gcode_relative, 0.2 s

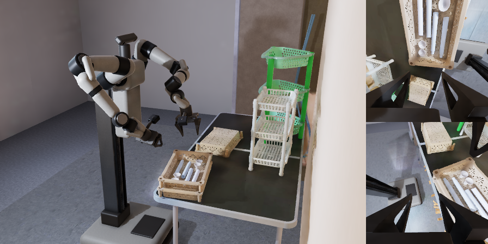R 260 -233 165, 20 72 -67, 96 -27 0, 60. L 412 -169 212, 19 -1 -98, -97 -13 -18, 72. Camera 918 -1653 842, -32 88 -34, 94 34 0

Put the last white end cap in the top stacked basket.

T1 G91 G1 X0.0 Y0.0 Z0.0 A0.0 B0.0 C0.0 S59.3
T2 G91 G1 X-3.5 Y0.2 Z3.2 A-0.1 B0.2 C0.1 S72.3
